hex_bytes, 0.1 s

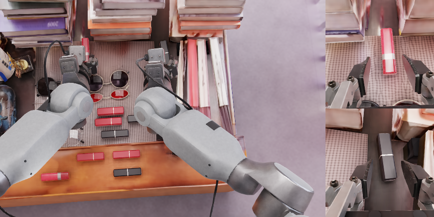R 4 1344 462, 10 76 64, 98 -17 6, 42. L -229 1348 468, -5 77 63, 100 0 8, 43. Camera 1384, 0 97 23, 100 0 0

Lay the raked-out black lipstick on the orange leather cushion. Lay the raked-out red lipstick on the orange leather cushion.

7EC7F583481A7F47FE95F7F77F483980080080091E
